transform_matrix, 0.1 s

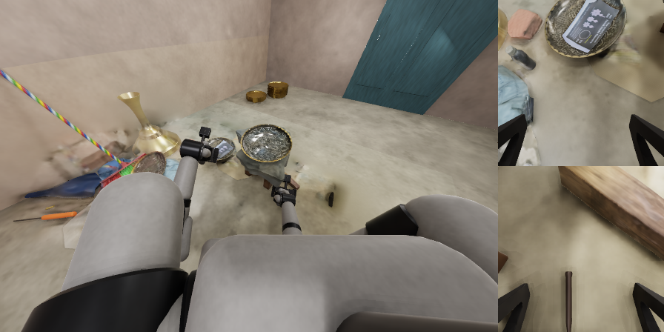R 548 -144 15, 69 -16 -71, -22 -98 0, 89. L 582 278 291, 72 13 -68, -5 -97 -23, 89. Base. Camera 64 60 740, 69 0 -72, 0 -100 0
right matrix: 0.691 -0.219 0.688 0.548 -0.154 -0.976 -0.156 -0.144 0.706 0.002 -0.708 0.015; gripper: 0.089
left matrix: 0.694 -0.046 0.718 0.582 -0.197 -0.972 0.128 0.278 0.692 -0.230 -0.684 0.291; gripper: 0.089
base: 0.000 0.000 0.000

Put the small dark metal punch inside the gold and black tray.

right matrix: 0.696 -0.217 0.685 0.547 -0.153 -0.976 -0.153 -0.143 0.702 0.001 -0.713 0.013; gripper: 0.090
base: 0.000 0.000 0.001
